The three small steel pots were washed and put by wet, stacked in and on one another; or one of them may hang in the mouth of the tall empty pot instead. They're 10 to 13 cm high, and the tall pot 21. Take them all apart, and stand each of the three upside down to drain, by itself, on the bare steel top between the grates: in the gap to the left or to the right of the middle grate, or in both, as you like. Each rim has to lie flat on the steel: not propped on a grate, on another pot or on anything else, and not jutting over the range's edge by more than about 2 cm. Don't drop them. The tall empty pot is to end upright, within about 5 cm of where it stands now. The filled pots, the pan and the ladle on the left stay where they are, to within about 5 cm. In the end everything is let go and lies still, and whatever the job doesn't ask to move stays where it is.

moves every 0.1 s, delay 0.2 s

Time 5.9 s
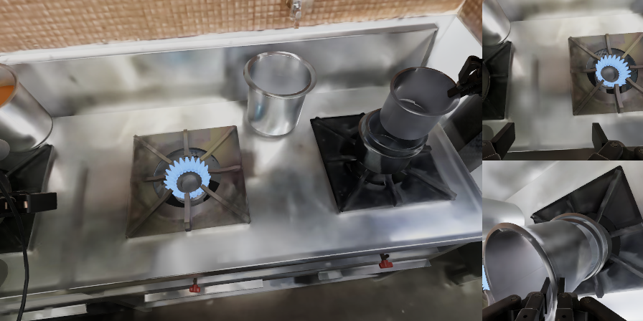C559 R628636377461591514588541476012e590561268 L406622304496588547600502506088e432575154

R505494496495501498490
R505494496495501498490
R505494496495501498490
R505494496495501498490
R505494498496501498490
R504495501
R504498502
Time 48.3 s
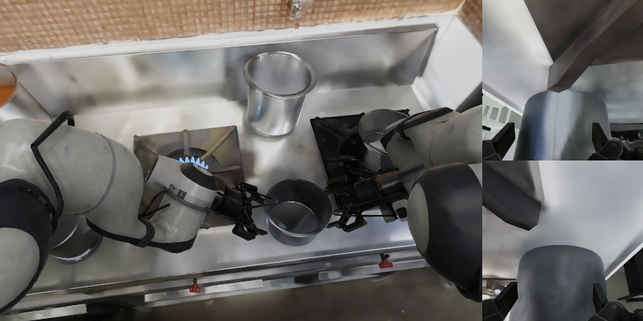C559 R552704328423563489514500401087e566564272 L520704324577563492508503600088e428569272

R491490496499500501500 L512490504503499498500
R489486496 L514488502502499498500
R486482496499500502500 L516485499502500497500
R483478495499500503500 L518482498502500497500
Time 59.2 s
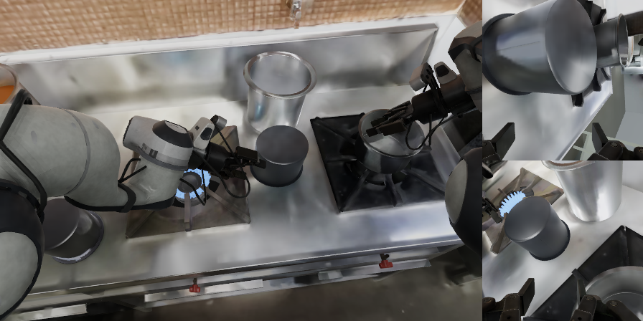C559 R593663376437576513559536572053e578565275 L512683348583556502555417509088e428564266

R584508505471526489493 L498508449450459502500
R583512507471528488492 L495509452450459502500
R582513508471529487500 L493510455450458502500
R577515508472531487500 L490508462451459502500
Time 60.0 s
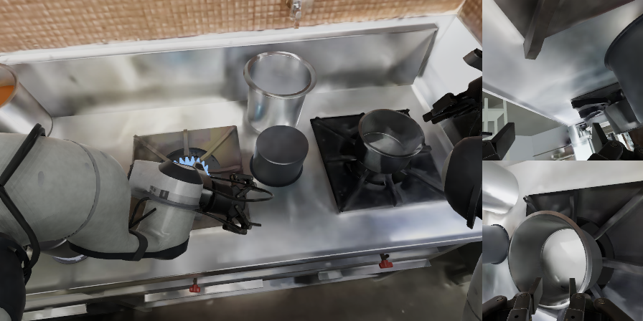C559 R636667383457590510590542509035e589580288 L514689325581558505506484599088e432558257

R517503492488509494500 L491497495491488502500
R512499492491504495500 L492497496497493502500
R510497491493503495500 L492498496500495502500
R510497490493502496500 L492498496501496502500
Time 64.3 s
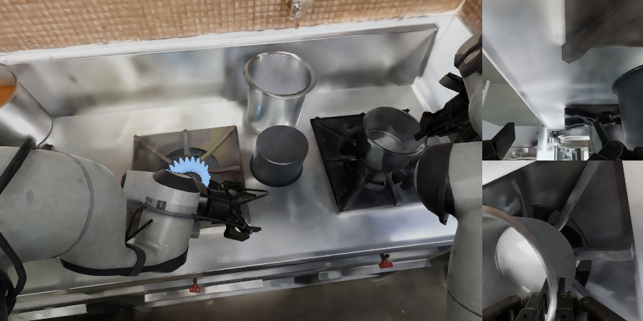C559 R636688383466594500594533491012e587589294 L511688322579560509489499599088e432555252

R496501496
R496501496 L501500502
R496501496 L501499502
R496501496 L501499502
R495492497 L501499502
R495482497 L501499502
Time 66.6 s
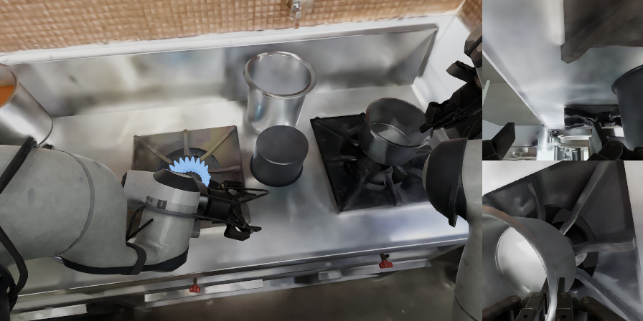C559 R634677382467594500594533490012e586583290 L512688323579560509489499599088e432556253

R502495501
R502499501
R501502500
R501502500
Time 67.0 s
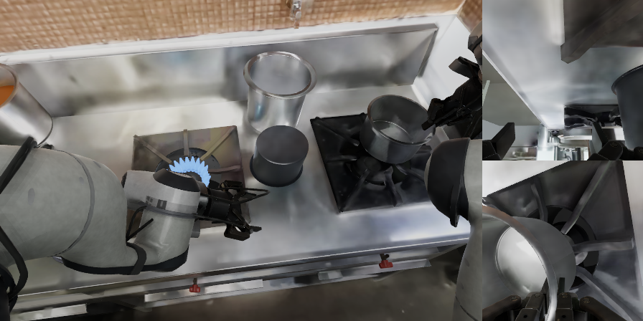C559 R634674382467594500594533490012e586582290 L512688323579560509489499599088e432556253

R501502500
R501502500
R500502500
R500502500
R500502500
R500502500
R490501494501498500490
R479499488501496500490
R458497471501493499490
R440496457502491499490
R425497443503490500490
R416499432503490501490
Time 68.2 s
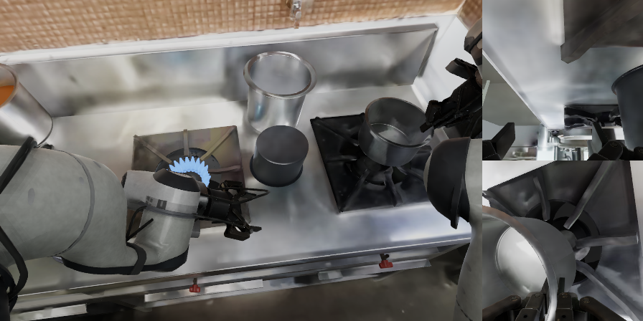C559 R629674378469595497595531492012e582577285 L512688323579560509489499599088e432556253

R412503426503490502490
R412507424504490503490
R412511426504491503490
R412514430504492503490
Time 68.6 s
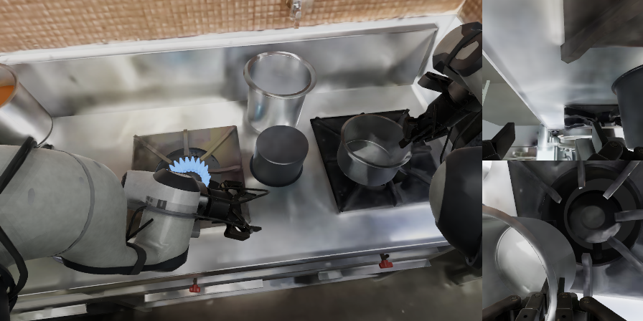C559 R604674358471595493596529504012e574561267 L512688323579560509489499599088e432556253

R411517435504493503490
R411519440504493503490
R416524449504493503490
R422527457504493502490
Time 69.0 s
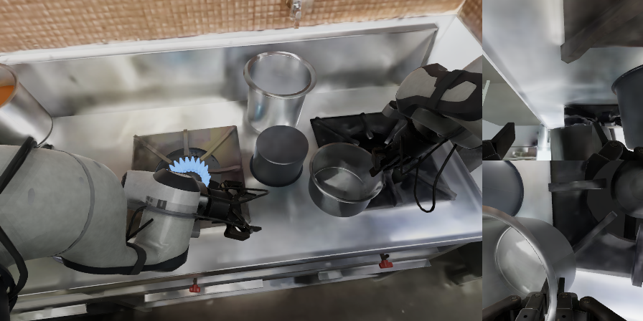C559 R582679342471595491595530511012e575552252 L512688323579560509489499599088e432556253

R446532470503495502490
R467537481503497501490
R486535492
R497534499503500501490
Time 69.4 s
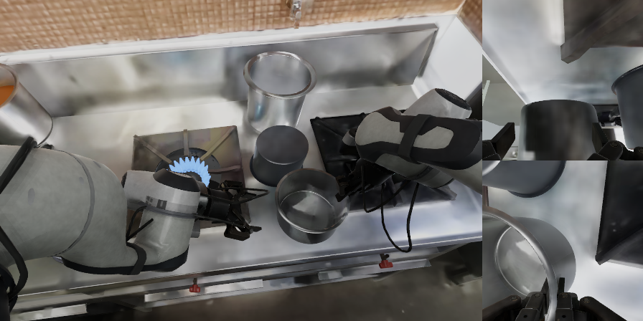C559 R562688329470595489593532518012e576550245 L512688323579560509489499599088e432556253

R503531503
R504528504
R503521505502500499524
R503514505503501499524
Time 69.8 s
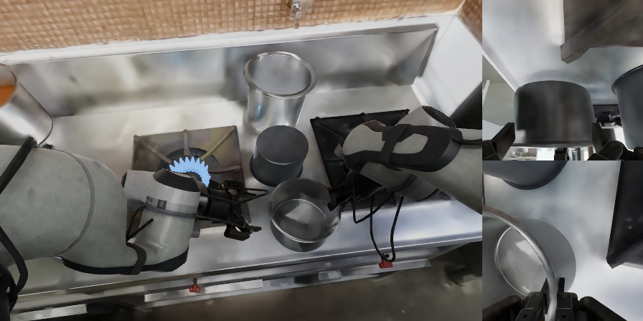C559 R561695328469595489593532518012e574550248 L512688323579560509489499599088e432556253

R503509507503501500524
R504509505503501500515
R504509504
R505509504
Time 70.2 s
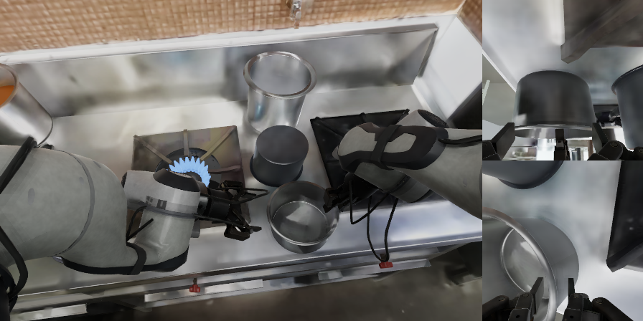C559 R561696329469595490593532518035e572551249 L512688323579560509489499599088e432556253

R505509504
R505509504
R505509504
R505510502
R505510500
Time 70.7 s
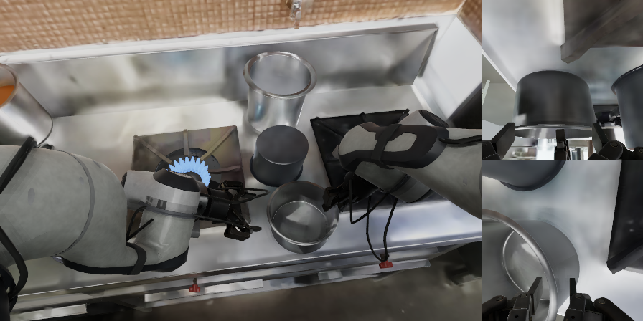C559 R561696330468594491593533518035e571551250 L512688323579560509489499599088e432556253

R503508498
R505493499 L500502499499499501500
R508479501 L500504499499498502500
R511464502495510502500 L500508497499497503500
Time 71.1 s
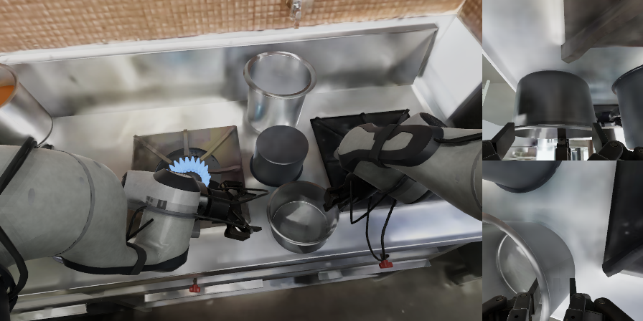C559 R562698330469595492593532518035e571551250 L512689323579560509489499599088e432556253

R513452502489520506500 L501512496499496503500
R511456501481535511517 L502514495499495503500
R510466501474544513517 L503516494499495502500
R510481500468549513535 L503515494500495502500
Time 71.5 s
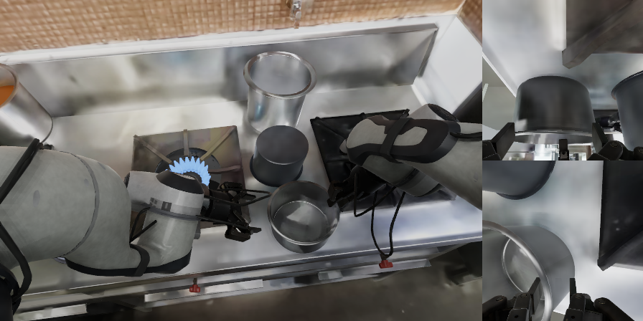C559 R564690332464593490593536501035e574551249 L511691322576564510486500599088e433556253

R507494502463550512524 L502513494500496501500
R508508505458549510533 L501509496
R510517507454547508522 L501505498
R511526508452542506516 L501502499
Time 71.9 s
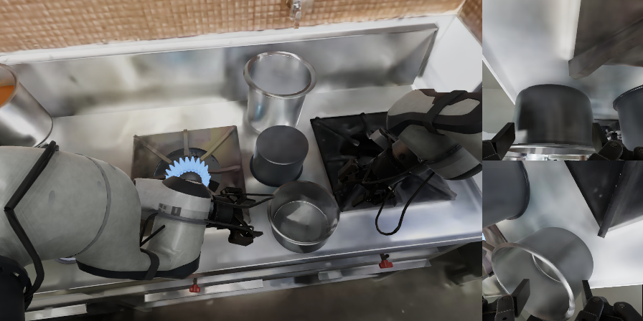C559 R566683332441579484568539438075e574554256 L512695321574566512482502598088e434557254

R512530508451539505508
R509532507460528504500
R508532505469520502500
R504522503481511501500
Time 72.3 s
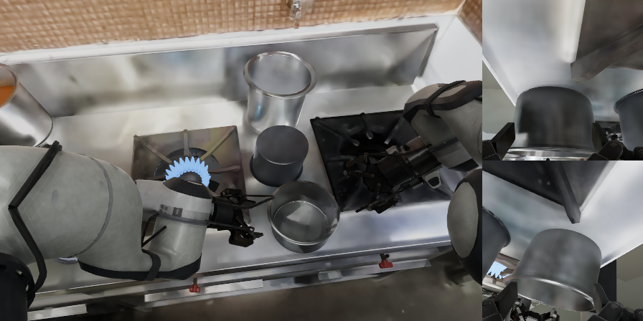C559 R569691333429567478537509408087e571563271 L512695321574566512482503598088e434557255

R501510502488506500500
R499499502493503500500
R498492502495502500500 L498501499
R498490502496502500500 L497501500
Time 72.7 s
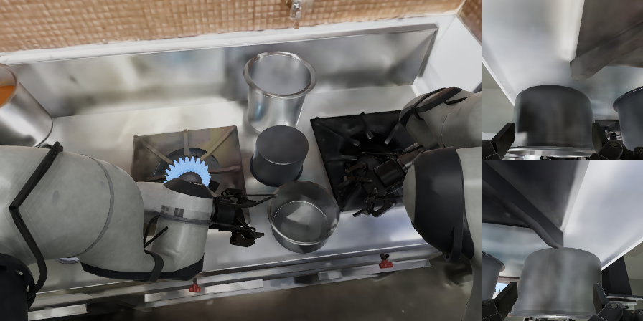C559 R570698333428564475532500405087e570570280 L513695321575565513482501598088e434557255

R499491501496502500500 L497501500
R499492499496502500500 L497500500
R499492499496502500500 L498500500
R499492498496502500500 L498499500
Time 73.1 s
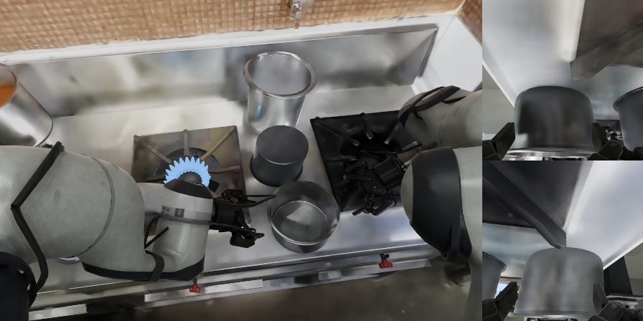C559 R570697334428564475532500405087e570570280 L512695321575565513482500598088e434557255

R499492498496502500500 L498499500
R499492498496502500500 L498499500
R499492498496502500500 L498499500
R499492498496502500500 L498499500
R499493499497502500500
R500494499
R501495499
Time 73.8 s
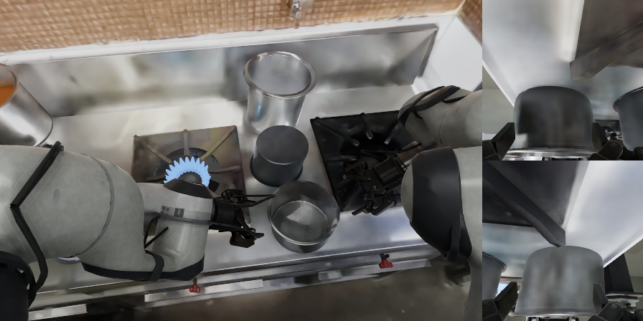C559 R570697334427564475531497405087e570570280 L512695321575565514482501598088e434557255

R501496498
R501496498
R501496498
R501496498
R501496498
R500496498
R500497498
R500498498
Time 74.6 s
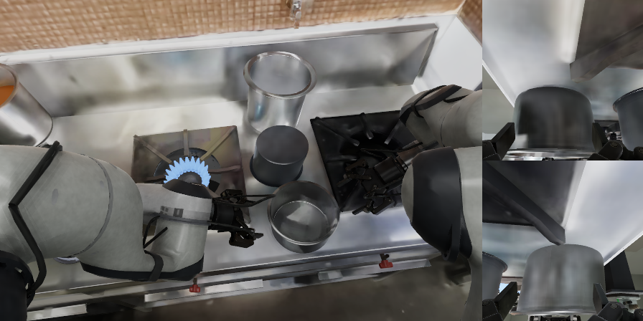C559 R570696334427563475530497405087e570570280 L512696321575565514481501598088e434557255

R500499497
R500500497
R500500497
R492514490500498501500 L511514497
R483529484501497501500 L522530495
R475537479502497501500 L532537495
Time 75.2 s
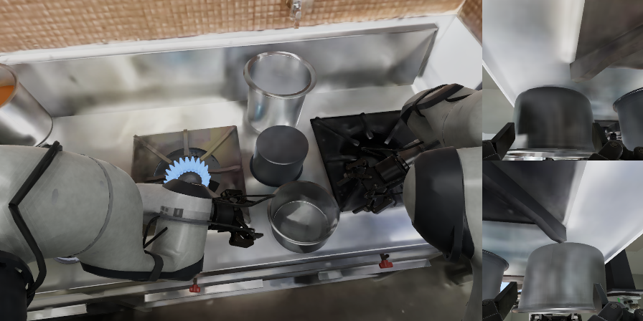C559 R569696334427563475530497405087e569570280 L513696320575565514482500598088e434558257

R470542478502498501500 L539542497
R475534482 L536534503
R481525487 L530523508
R487514492503499499500 L522511510
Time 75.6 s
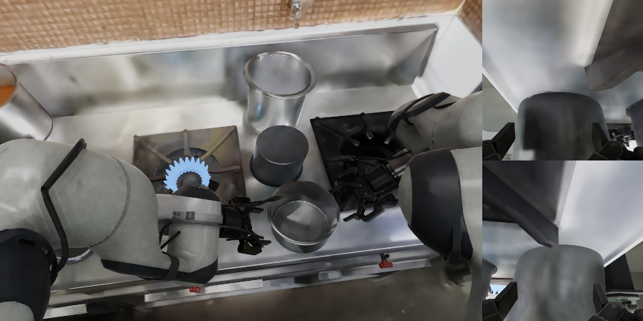C559 R562702329426561473531496405087e568570280 L520703317576564513483500598088e436562262

R490506496503499499500 L516502511
R490501497503499500500 L513496509501499501500
R488497496503499501500 L515493507
R486494496502499502500 L517489506500500499500
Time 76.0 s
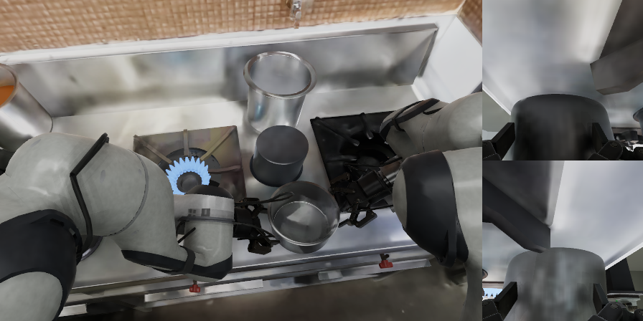C559 R560704328426561473531496405087e567571280 L524704319576564513483500599088e437565266

R483491495502499502500 L519486506
R481486493501499503500 L519481506499500498500
R479482492500499503500 L521475508
R477476491503498504500 L521467507502500498500
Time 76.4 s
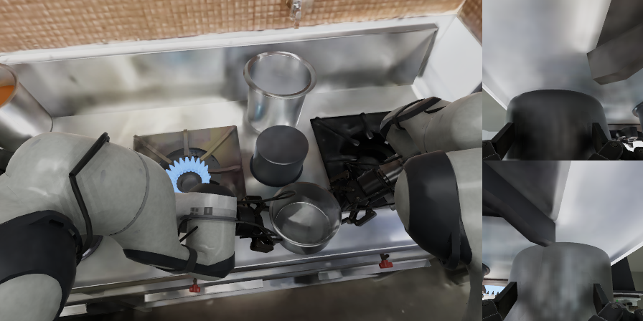C559 R559702329425561474531498405087e568569279 L526703320576563513483499599088e437564265

R476470489505498505500 L522460506505500499500
R476474487504498504500 L522463504504500498500
R476480484502498504500 L522469500502500498500
R476488483501497503500 L522476498500500497500
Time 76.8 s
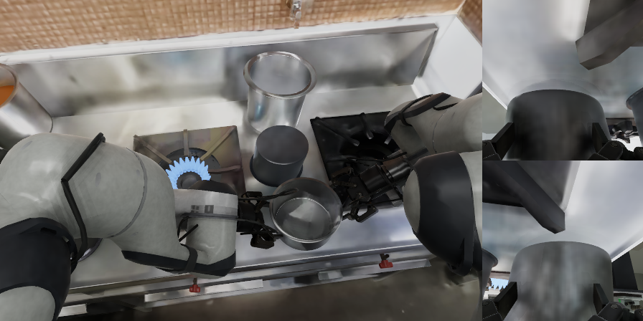C559 R559696331424561477530502405087e569567276 L526698322575564516484495598088e438563263

R475494483500497503500 L521481497499500497500
R476498484499496502500 L522484498498499497500
R476498485499496502500 L522484498498499496500
R476498485499496502500 L522484499498499496500
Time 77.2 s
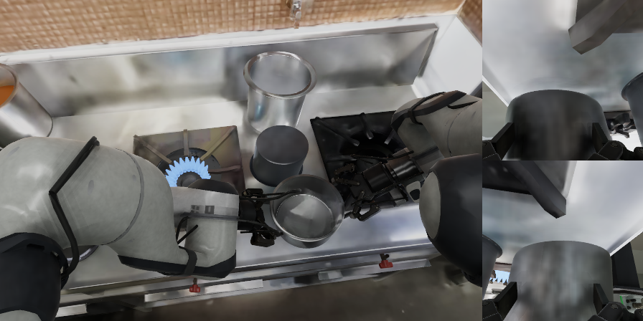C559 R559694330424561478530503405087e570564273 L525697322575564516484493599088e438561261

R476498485499496502500 L522483499498499496500
R476489486507496505500 L523473500507499497500
R474479486515497507500 L524463501515500498500
R472472485521497511500 L525455502522501498500
R469468484525497513500 L526450502526502498500
R467468483526497516500 L527449501528503497500
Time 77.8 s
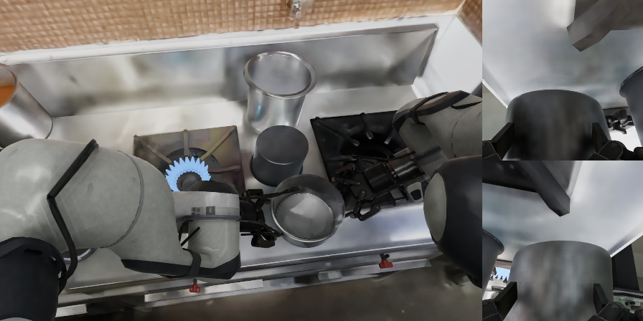C559 R559692331423561483531513406087e572562271 L526695322575562523483484597088e438559258

R465470482526496517500 L528450501529504496500
R464473483525495518500 L529451501529506494500
R464475484525494519500 L531452501529508492500
R463476484524493519500 L531453500529509490500
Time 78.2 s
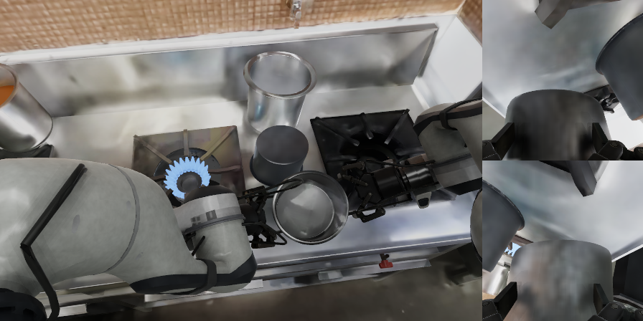C559 R559684330416555497529539412088e576558264 L525687323573557538486458590088e439555251

R463477485524491520500 L531454499529510490500
R463479485524490520500 L531456497528511490500
R464480487524489520500 L532457496528512490500
R465484488523488519500 L532458495527513490500
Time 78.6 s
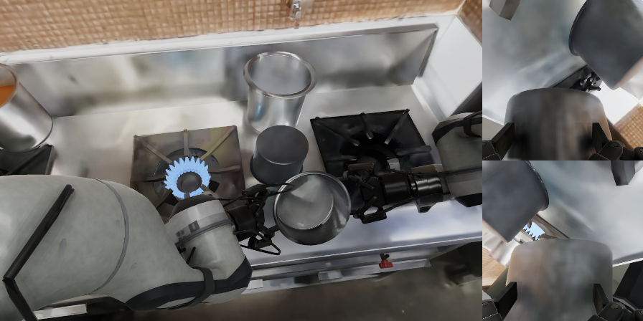C559 R558677329408540505525565428088e579557263 L525681325578542547491433573088e438553246

R465487490523488519500 L533461493527514490500
R466490493522486518500 L533463491526516490500
R467492495522486517500 L533464490526518490500
R467494497522485517500 L534467489525521491500
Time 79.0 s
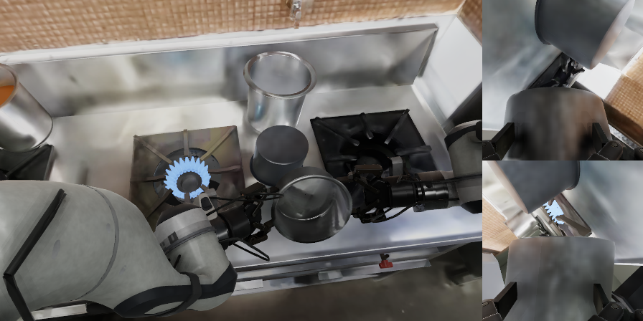C559 R556672327403526504520582447088e581559267 L524675326583527550495415553088e437553246

R468496497522484516500 L534471489524522492500
R469498496522483515500 L535476489523523493500
R470499495522482514500 L536481489523523494500
R470499493522481513500 L537484490522524495500
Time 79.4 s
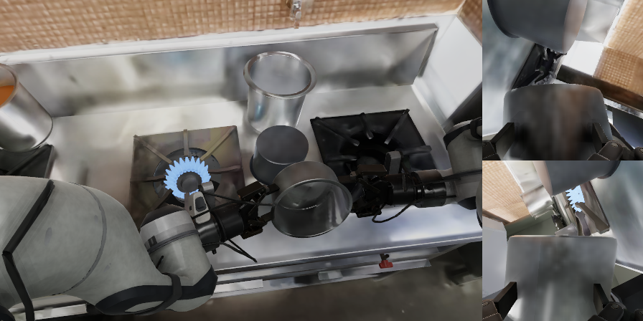C559 R555669328401515498515593466088e582564273 L523670325589515543500406534088e435554248

R471498491522480512500 L537486491522524496500
R472498488522479511500 L536488493522525497500
R471498486522478510500 L536490494522524499500
R472499484522477509500 L534491496522524500500
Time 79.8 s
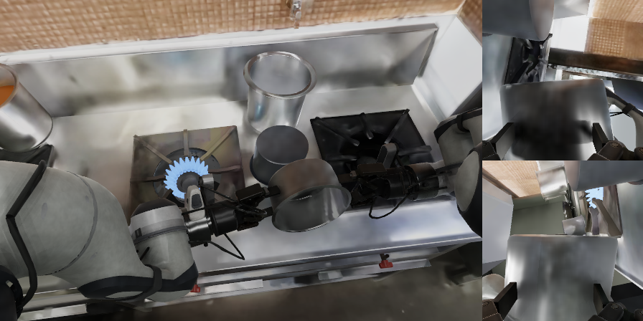C559 R554668330401509488510599492088e583569279 L523668323596508528506401508088e433556253

R472499483522477509500 L532492498522523501500
R472500483522477508500 L531493498522523502500
R472500484522477508500 L530493497522523502500
R473501485522478507500 L529494496521523503500
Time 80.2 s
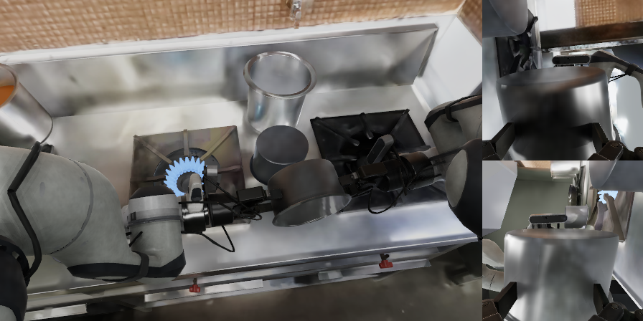C559 R554667329404512474508598516088e583571281 L523667323599510513512402485088e432557256

R474502486522479507500 L528495496521523504500
R472504486523480506500 L529497497522522506500
R473507487524481505500 L529499497522521507500
R471509487524481503500 L530501497522520509500
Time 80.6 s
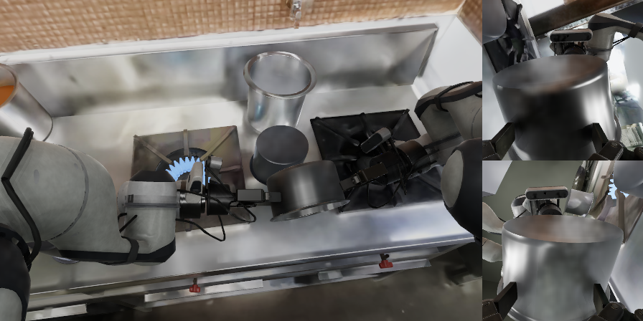C559 R554667329408517464503593535088e582572282 L522667323599515500514407465088e431558257

R471508487525482502500 L529502497523519510500
R470508488526483501500 L530503496523518511500
R470506487527485500500 L529502495524517511500
R469506486527486500500 L528502495524515512500
